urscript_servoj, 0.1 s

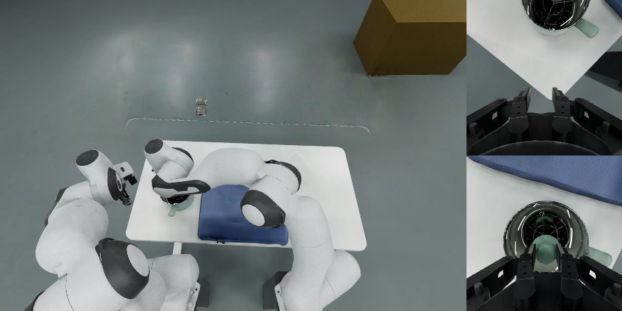R joints 30 39 29 -92 -23 124 97, 408 304 137, 1 -2 -100, -97 -26 0, 29. L joints 11 -23 26 -155 13 133 31, 308 475 209, 0 -1 -100, -77 -64 1, 34. Camera -80 12 1181, 53 2 -84, 3 -100 0
servoj([0.5239, 0.6807, 0.5064, -1.6038, -0.3948, 2.1713, 1.6902]) # right
rq_move(168) # right
servoj([0.2001, -0.4054, 0.4485, -2.7100, 0.2330, 2.3222, 0.5456]) # left
rq_move(154) # left

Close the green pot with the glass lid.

servoj([0.5250, 0.6856, 0.5033, -1.6084, -0.3985, 2.1828, 1.6925]) # right
rq_move(255) # right
